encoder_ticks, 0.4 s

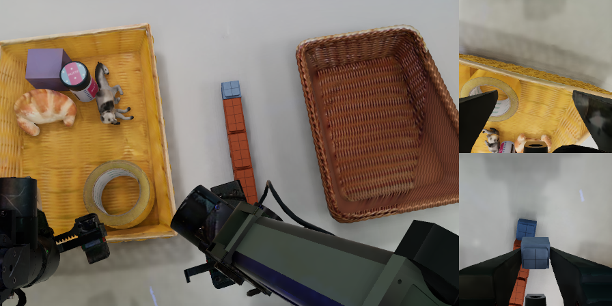R joints 39 120 56 -26 1 38, 228 -54 94, -2 -2 -100, -5 100 -2, 31. L joints -14 109 47 -20 -2 -18, 298 200 137, 12 1 -99, -12 99 0, 83. Camera 210 -22 802, 25 -6 -97, -24 -97 0
2488,3414,2680,1747,2060,2480,31,1893,3284,2586,1816,2031,1848,83

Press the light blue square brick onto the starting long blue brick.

2474,3443,2613,1854,2058,2560,0,1893,3284,2586,1817,2031,1848,83
